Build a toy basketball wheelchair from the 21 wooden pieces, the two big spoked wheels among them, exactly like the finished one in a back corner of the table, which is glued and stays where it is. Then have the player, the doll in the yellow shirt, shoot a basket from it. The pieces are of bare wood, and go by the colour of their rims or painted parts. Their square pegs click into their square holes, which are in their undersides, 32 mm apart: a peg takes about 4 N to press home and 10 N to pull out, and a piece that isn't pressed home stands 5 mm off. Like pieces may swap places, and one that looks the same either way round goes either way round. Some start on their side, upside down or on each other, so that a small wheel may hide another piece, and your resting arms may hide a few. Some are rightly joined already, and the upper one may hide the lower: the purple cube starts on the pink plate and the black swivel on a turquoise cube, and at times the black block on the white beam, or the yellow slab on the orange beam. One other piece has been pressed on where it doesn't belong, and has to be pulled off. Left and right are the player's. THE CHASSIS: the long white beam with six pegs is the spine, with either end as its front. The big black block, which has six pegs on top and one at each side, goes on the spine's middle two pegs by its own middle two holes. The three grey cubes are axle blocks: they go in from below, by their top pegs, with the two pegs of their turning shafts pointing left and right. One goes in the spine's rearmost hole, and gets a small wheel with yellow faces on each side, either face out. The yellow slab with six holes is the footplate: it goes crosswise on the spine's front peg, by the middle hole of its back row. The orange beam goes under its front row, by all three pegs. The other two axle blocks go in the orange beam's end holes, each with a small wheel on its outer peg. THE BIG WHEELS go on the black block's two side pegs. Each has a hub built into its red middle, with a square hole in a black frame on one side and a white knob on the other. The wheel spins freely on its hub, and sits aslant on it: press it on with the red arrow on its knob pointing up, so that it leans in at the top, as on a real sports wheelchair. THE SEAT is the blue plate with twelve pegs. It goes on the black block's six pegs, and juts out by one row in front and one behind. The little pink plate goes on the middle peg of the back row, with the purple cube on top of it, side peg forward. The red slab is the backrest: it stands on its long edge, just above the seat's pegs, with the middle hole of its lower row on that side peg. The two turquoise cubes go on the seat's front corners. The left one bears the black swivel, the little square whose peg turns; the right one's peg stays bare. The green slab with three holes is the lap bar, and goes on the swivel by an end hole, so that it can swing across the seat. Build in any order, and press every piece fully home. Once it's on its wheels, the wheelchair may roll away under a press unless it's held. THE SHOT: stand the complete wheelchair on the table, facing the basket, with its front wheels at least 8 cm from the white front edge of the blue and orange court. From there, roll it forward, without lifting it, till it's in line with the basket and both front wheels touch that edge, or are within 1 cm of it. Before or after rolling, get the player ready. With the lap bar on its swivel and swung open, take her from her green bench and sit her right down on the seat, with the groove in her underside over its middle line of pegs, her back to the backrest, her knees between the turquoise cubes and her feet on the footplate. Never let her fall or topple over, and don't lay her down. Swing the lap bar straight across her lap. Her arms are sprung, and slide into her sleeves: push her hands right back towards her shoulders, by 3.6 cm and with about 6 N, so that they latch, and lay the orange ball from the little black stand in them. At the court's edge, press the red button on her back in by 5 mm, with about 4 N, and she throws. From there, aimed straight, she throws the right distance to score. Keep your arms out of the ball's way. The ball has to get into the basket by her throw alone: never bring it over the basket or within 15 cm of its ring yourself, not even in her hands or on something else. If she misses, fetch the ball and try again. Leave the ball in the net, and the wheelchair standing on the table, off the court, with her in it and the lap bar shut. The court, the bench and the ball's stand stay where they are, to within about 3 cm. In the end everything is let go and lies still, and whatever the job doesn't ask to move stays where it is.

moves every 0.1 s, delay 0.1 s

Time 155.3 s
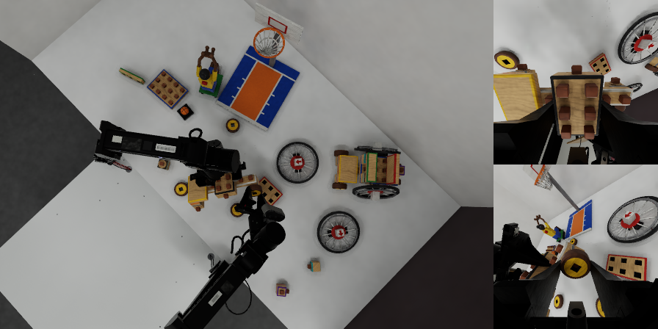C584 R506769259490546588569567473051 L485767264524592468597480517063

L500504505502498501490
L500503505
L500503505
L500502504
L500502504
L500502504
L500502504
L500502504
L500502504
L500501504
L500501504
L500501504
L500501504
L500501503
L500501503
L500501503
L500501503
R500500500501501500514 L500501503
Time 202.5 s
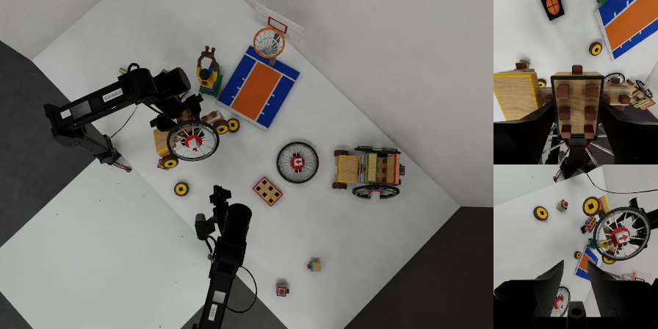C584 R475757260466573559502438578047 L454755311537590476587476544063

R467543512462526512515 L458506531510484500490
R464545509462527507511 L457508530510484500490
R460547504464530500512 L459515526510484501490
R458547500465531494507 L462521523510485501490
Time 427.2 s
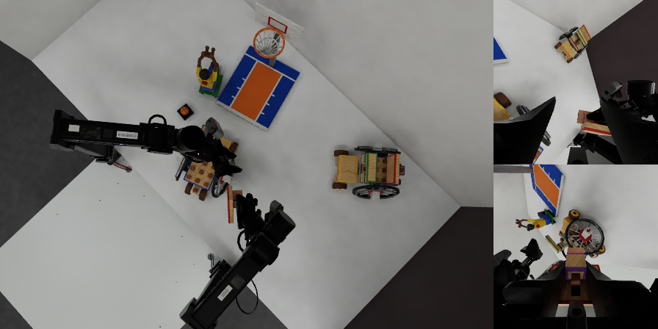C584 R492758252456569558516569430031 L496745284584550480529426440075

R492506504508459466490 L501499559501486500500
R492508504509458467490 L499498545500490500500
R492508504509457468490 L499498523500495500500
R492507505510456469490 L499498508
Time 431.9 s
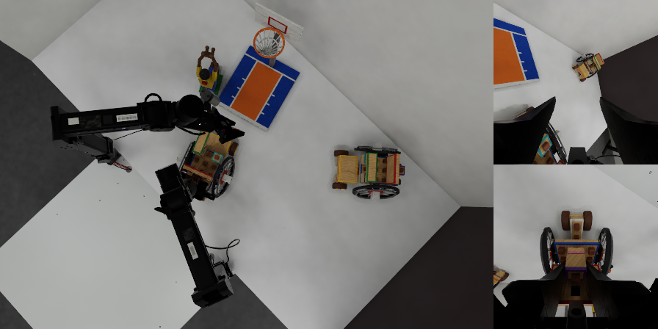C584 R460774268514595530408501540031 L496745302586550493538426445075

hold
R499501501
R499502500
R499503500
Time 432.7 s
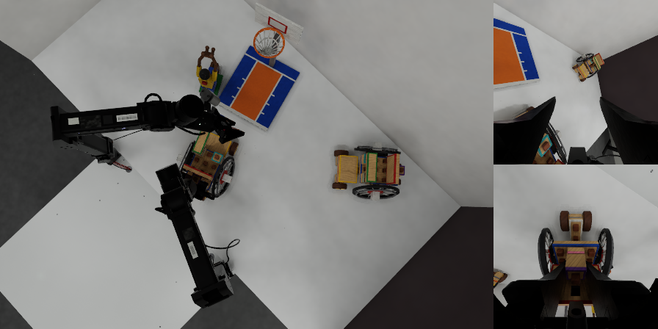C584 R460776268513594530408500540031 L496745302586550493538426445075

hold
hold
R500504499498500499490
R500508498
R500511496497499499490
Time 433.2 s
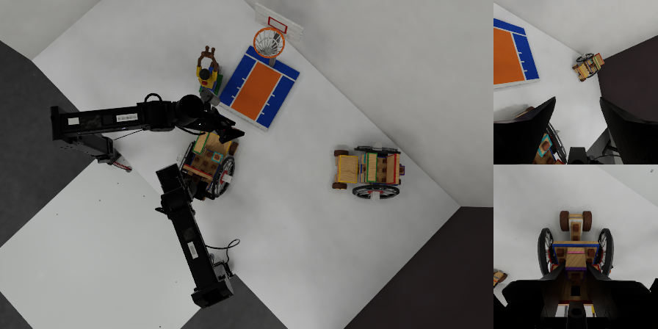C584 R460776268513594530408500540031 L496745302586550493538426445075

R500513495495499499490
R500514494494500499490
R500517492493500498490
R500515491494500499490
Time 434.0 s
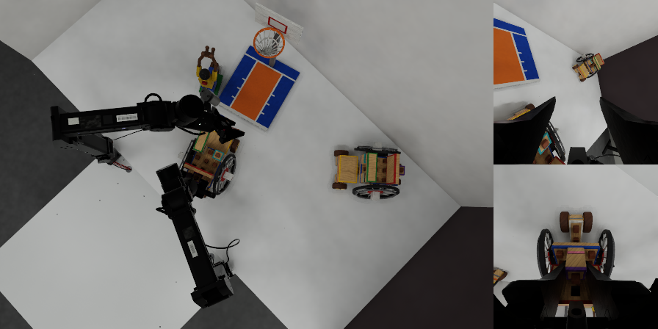C584 R460778270515593533408501540031 L496745302586550493538426445075

R498503491495499501490
R498498492496499502490
R498495495498499502490
R498496497
R499497499
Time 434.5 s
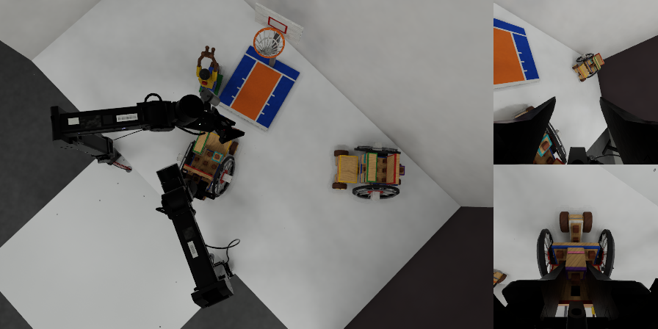C584 R460777268513594530408500539031 L496745302586550493538426445075

R500497500
R499497501
R499497501
R499497501
R499498501
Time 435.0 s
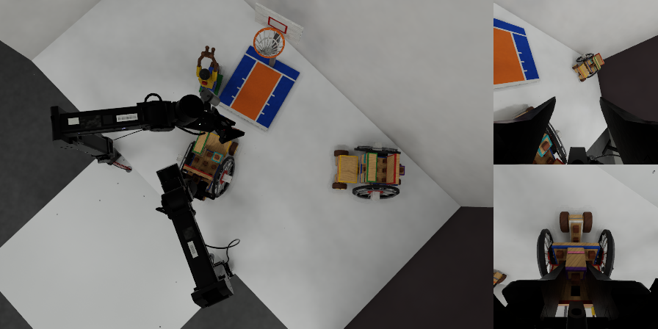C584 R460777268513595530408501539031 L496745302586550493538426445075

R499498501
hold
hold
hold
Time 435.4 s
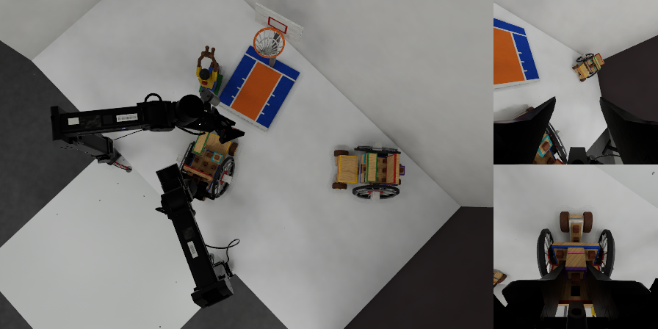C584 R460777268513595529408501539031 L496745302586550493538426445075

hold
R500499501500500500514
R500499501500500500514
R500500500501500500511
R500504498
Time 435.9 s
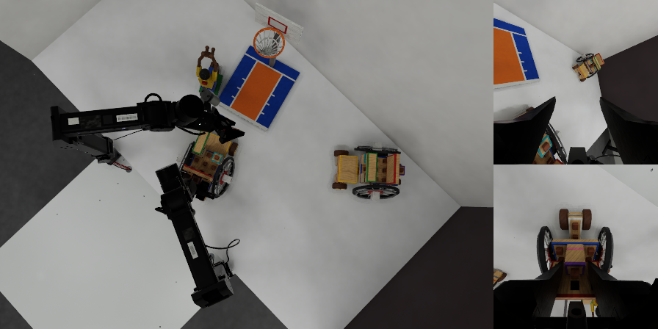C584 R460776268513594531408500539043 L496745302586550493538426445075

R500504498
R500503498
R500503498
R499495497 L500490511500497500500
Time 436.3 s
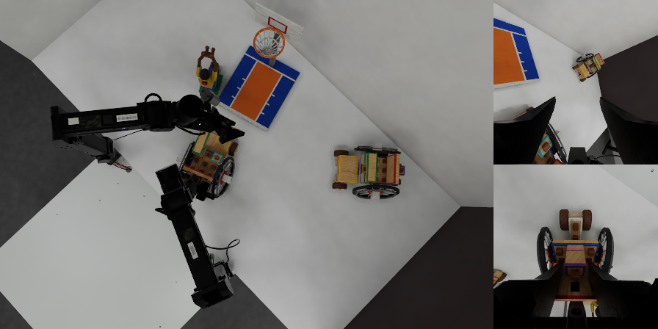C584 R460776268513594531408500539043 L496745302586550493538426445075

R498486495 L500480522500495500500
R497476492500504502500 L497466540500490500500
R497470490500509503500 L493461550500488502500
R498473492501525508500 L487463548500488503500
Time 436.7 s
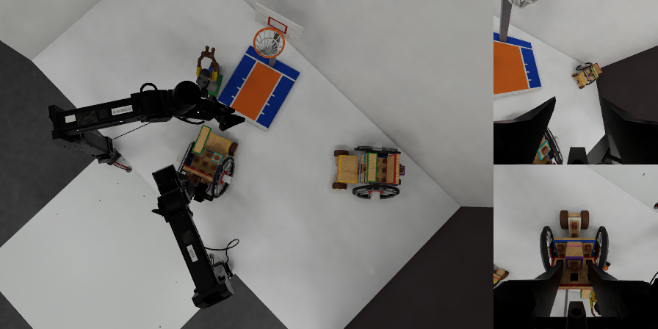C584 R458768266512594531409498542043 L495730316588548503542425448075

R500480494502539512500 L484470542499489503500
R501484496504548515500 L488487525499493504500
R501484496505552517500 L494499512499497503500
R501489497505554518500 L499506503499499503500
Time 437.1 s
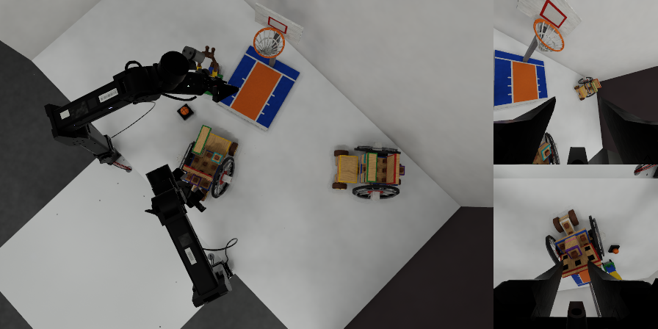C584 R458761265513595529445483582043 L491721327587549511548426453075

R501493498505555518500 L500505502
R500496499504555518500 L500503501
R499497499505555518500 L500502501
R498497499505555517500 L500503501
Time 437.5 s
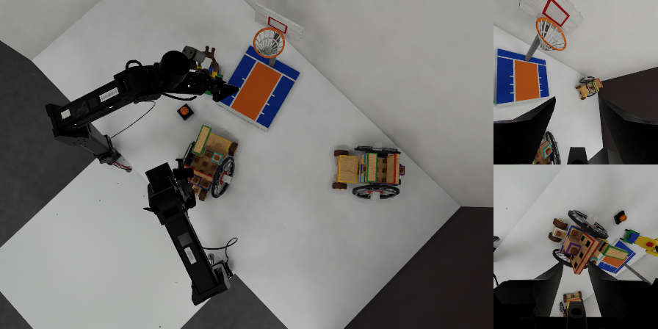C584 R459759264513596526513472595043 L491721327586550511549426453075

R498497499505555517500 L500503501
R499497499505555517500 L500502501
R499497500505555517500 L500502501
R499499500505555516500 L500502501
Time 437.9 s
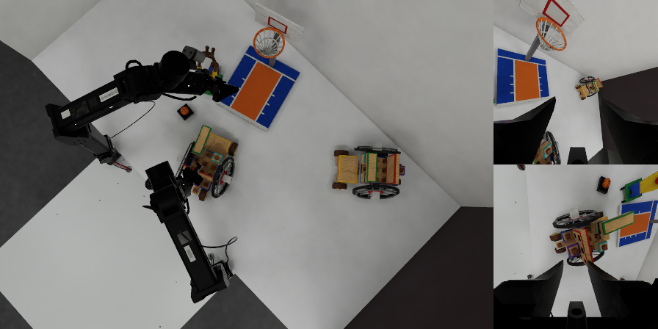C584 R459758264512596524568475569043 L491722327586550511549426453075

R499502500505556516500
R499506501505556515500
R500510502505556515500
R500513503506549513500
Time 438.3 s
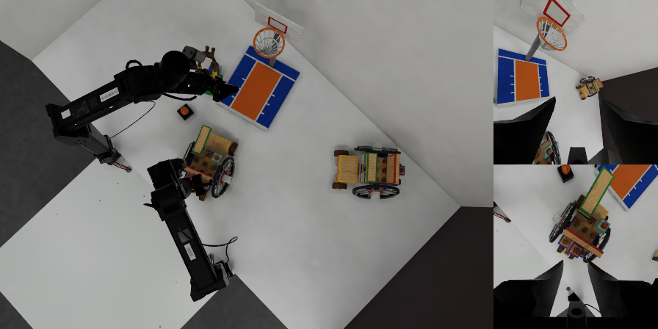C584 R458760263510597521599488508043 L491722327586550511549426453075

R500513504506543511500
R500510505504527507500
R501507505503514504500
R501502504502505502500
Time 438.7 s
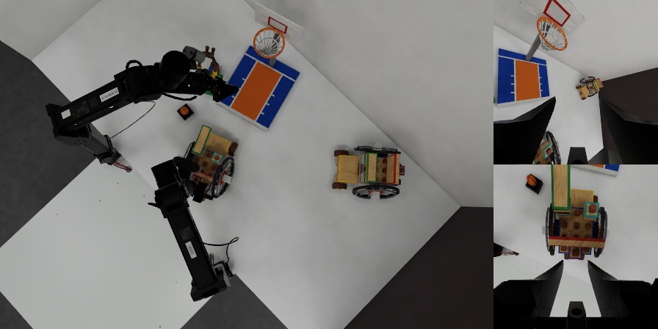C584 R458765263509598520593499464043 L491722327586550511549426453075

R500499504502502501500
R501498503
R501498503
R501498503
R500498503
R500498502
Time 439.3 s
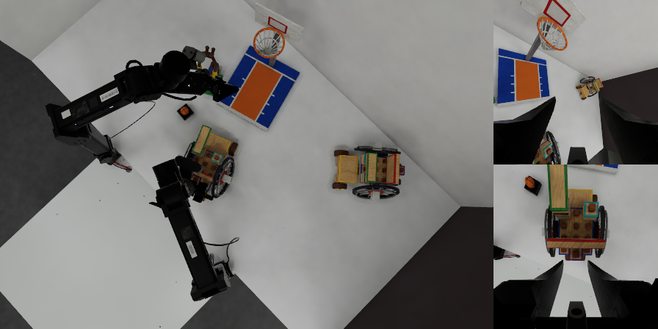C584 R458766264508598520593500462043 L491722327586550511549426453075

R501499501
hold
hold
hold
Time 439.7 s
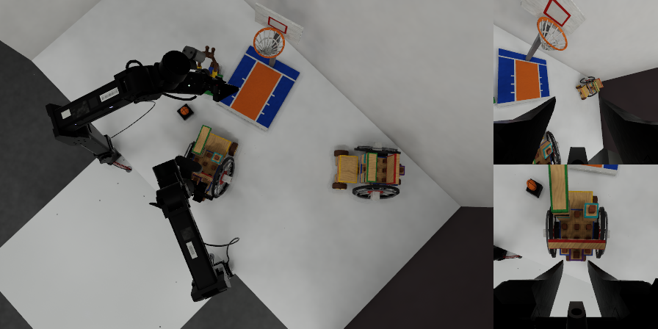C584 R458766264508597522592501462043 L491722327586550511549426453075

hold
R502515503500501499500
R504530505
R503529507
R501519507
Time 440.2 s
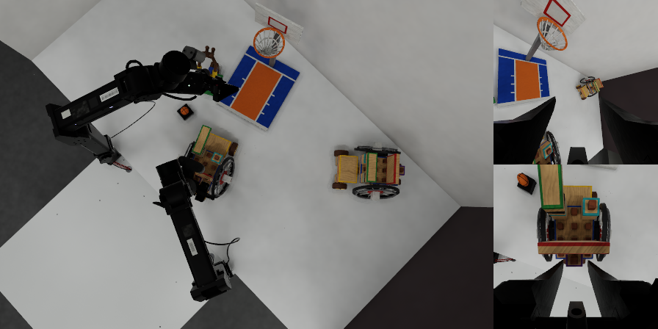C584 R459773264509597520592499460043 L491722327586550511549426453075

R500511506
R500508504
R500505502
R500502500
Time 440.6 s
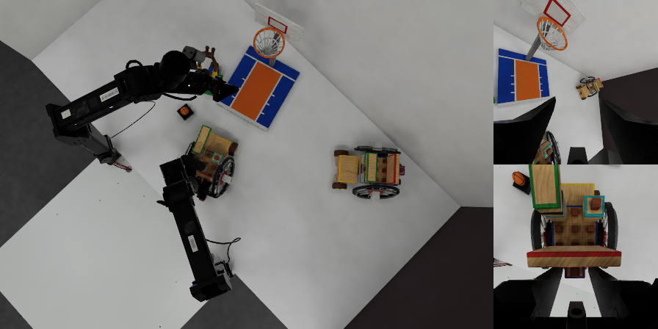C584 R460778266509597522592500460043 L491722327586550511549426453075

R499501500
hold
hold
R499500500500499500460
R500500500500500500460
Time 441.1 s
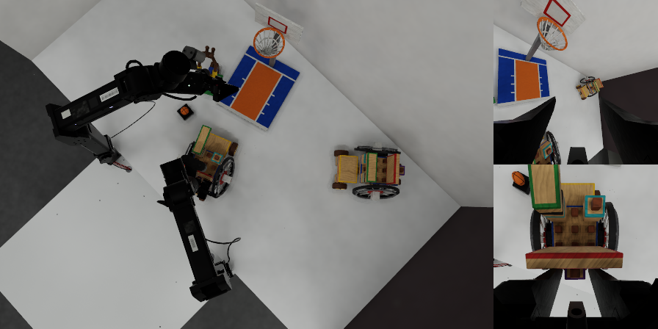C584 R459778266509597522592500460031 L491722327586550511549426453075

R500500499500500500470
R500500499500500500470
R500500500500500500470
R502501510500506500490
R504501519500512500490
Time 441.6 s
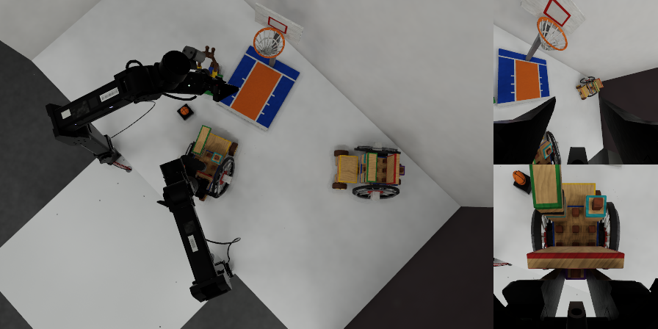C584 R459778267509597521591500459031 L491722327586550511549426453075

R507501524501514500490
R508501522500513501490
R510500519499511501490
R511500518499509500490
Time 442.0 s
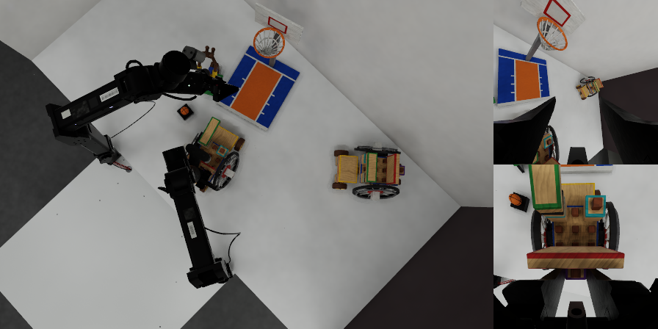C584 R462778276512597521584501446031 L491722327586550511549426453075

R511501515499506500490
R512501514500504500490
R513500514
R513500514499500500490
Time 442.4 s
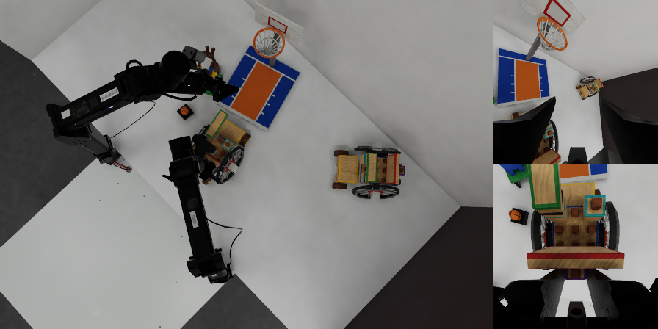C584 R466778283513597520581502441031 L491722327586550511549426453075

R513501513499498499490
R512501510499496499490
R509501506
R508501505499497499490
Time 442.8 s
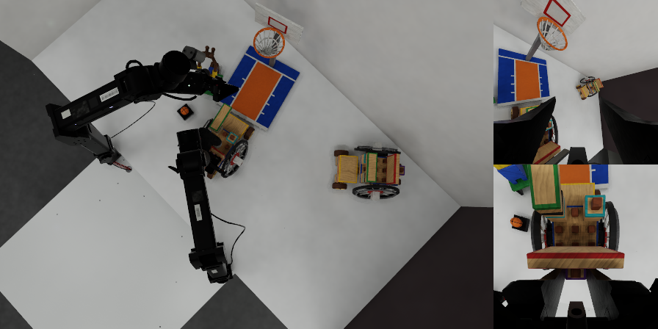C584 R469778287512597521583502444031 L491722327586550511549426453075

R508501506
R508501506499497499490
R507501504
R507501504500498500490
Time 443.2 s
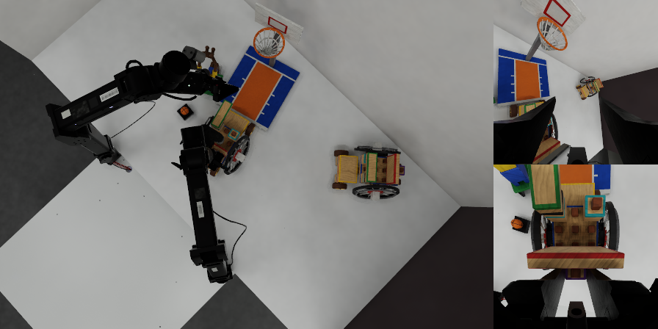C584 R471778289512597521585501447031 L491722327586550511549426453075

R507501505500498499490
R508500506500497499490
R507500505
R506501503
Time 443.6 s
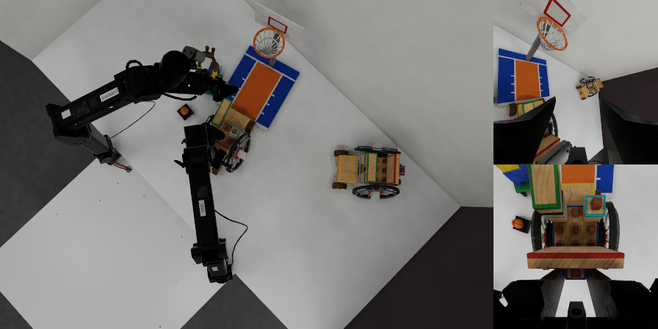C584 R472778290510597521587502451031 L491722327586550511549426453075

R506501503
R506501503
R506501503
R506501503
R506501503
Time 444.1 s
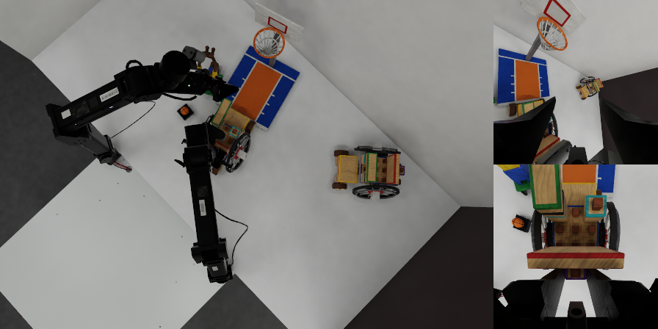C584 R472778290510597521587502452031 L491722327586550511549426453075

R505501503
R505500503
R505500503500500498514
R505501503500501498514
R505500503501501499511
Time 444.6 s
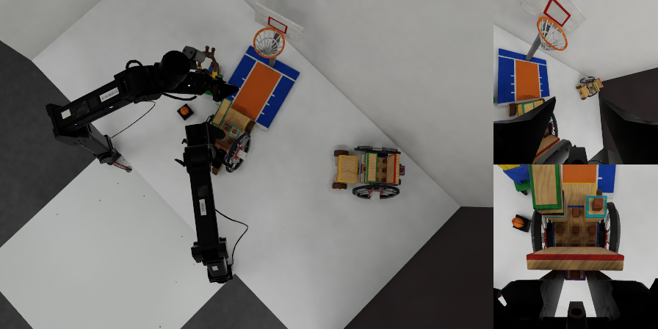C584 R474778291511597521587500451043 L491722327586550511549426453075

R498499499
R498499500
R498499500
R498499500
